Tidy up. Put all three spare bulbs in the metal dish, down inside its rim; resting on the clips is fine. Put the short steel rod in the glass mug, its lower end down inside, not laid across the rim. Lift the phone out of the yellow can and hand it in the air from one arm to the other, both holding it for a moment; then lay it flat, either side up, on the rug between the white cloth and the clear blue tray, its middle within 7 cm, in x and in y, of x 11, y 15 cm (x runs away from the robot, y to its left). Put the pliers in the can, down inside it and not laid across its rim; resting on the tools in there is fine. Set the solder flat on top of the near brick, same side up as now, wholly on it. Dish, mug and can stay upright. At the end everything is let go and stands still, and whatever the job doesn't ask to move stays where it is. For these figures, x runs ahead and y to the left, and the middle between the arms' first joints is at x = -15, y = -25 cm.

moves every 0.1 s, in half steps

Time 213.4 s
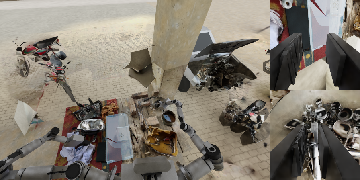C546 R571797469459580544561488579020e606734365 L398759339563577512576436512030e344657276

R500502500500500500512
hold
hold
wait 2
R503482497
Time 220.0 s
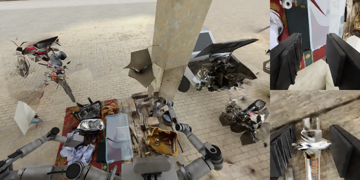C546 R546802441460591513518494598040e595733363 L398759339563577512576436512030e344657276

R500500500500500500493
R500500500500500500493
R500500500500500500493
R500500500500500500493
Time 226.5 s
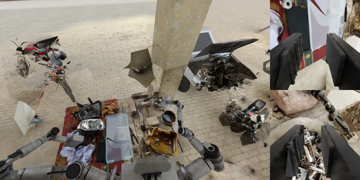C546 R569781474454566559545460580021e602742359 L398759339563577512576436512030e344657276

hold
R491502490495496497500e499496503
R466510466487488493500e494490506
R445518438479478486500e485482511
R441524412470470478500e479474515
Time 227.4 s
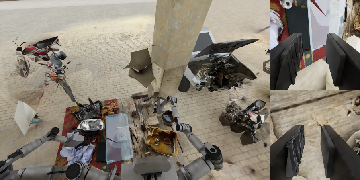C546 R557789439469594511509492599021e596733364 L398759339563577512576436512030e344657276

R518492431477490472500e484476509
R515492462486496483500e489484505
R507494487496500495500e496494501
hold
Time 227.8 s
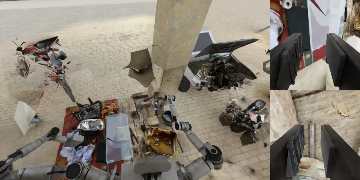C546 R560788432479598502506499600021e594730365 L398759339563577512576436512029e344657276

hold
hold
hold
R494530500e502502499
R480586498e502514493
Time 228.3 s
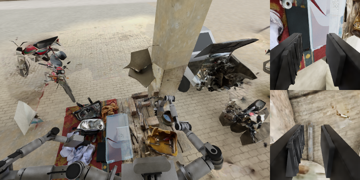C546 R559792433479598503506498600021e594731364 L398759339563577512576436512029e344657276

R481598491e501516491
R493552490e501506496
R498512494
hold
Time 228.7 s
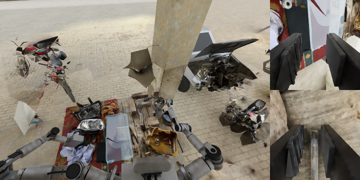C546 R557803431479598502506500600021e594734363 L398759339563577512576436512029e344657276

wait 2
R501500502
R499502504498498501500
R497502503
R500500500
R500500500
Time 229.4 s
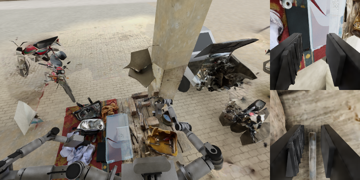C546 R556803432479598501506500600021e594732364 L398759339563577512576436512029e344657276

hold
hold
R500500500500500500495
R500500500500500500495
R500500500500500500494
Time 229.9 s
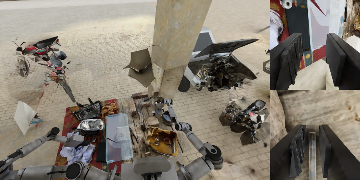C546 R556803432479598501506500600015e594732364 L398759339563577512576436512029e344657276

R500500500500500500494
R500500500500500500495
R500500500500500500495
hold
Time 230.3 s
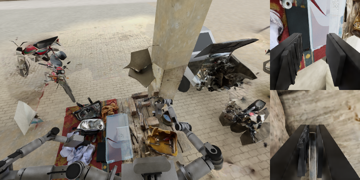C546 R556803432479598501506500600009e594732364 L398759339563577512576436512029e344657276

hold
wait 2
R494486500
R487470500
R481450500
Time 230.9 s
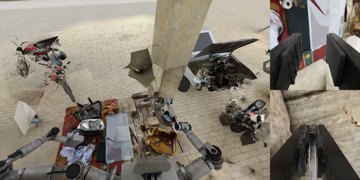C546 R555800432479598501505501600008e594731364 L398759339563577512576436512029e344657276

R474434498
R484458501
R494490502
hold
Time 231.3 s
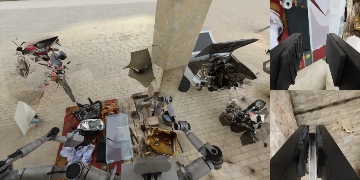C546 R552791431478598502505499600008e592730364 L398759339563577512576436512029e344657276

hold
hold
R510468505505506515500
R518434511511512528500
R526432515512514532500
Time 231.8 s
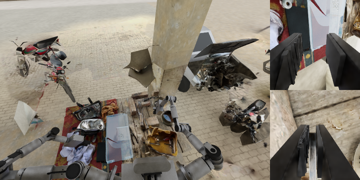C546 R554782433465593508512496599008e594735362 L398759339563577512576436512029e344657276

R526436515512514532500
R533448519512514532500
R538458522512514532500
R533474517510510524500
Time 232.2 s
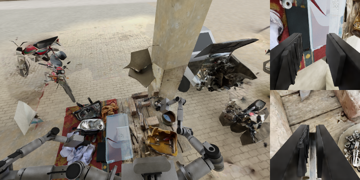C546 R561771437446582520523491597008e600741359 L398759339563577512576436512029e344657276

R525486513505508517500
R522488510505508515500e527516494
R522486510507506515500e529516493
R517492507503504510500
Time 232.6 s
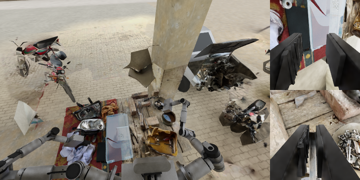C546 R565768439438574526528490595008e604745357 L398759339563577512576436512029e344657276

R515492508503504510500
R518488511506506513500
R523486512505506515500
R523486512505506515500
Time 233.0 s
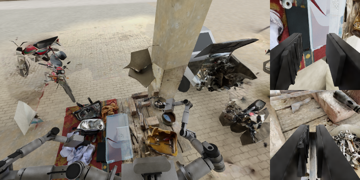C546 R569766441432567531533490594008e606746356 L398759339563577512576436512029e344657276

R515492508503504510500
R514492506503504510500
R518486511507506515500
R522486510507508515500
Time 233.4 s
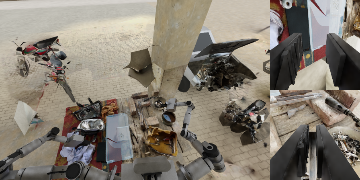C546 R573763443428559536538490592008e608748355 L398759339563577512576436512029e344657276

R522486510505506515500
R513492507503504510500
R513492507503504510500
R520488511505506515500e517508493
